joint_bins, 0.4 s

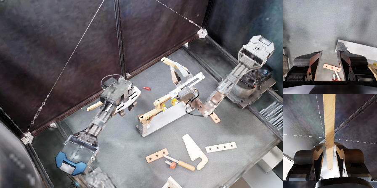R joints 8 15 11 -109 107 71, 145 -66 384, 91 1 41, 26 75 -61, 13. L joints 29 0 9 2 81 -68, 174 161 194, 3 1 -100, 11 -99 -1, 34. Camera -285 417 1215, 41 -31 -86, -59 -80 0

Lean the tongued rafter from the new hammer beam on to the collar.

151 129 159 168 135 176 0 128 128 128 127 128 126 141
